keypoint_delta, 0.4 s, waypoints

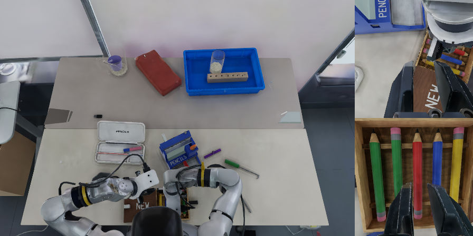R -21 1005 110, -3 95 -30, -100 -5 -6, 15. L -86 898 149, 53 82 21, 38 -1 -92, 21. Camera 1039, 0 91 42, 100 0 0

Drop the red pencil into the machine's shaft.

R500516495495499497504499498 L500500500498500504501500495
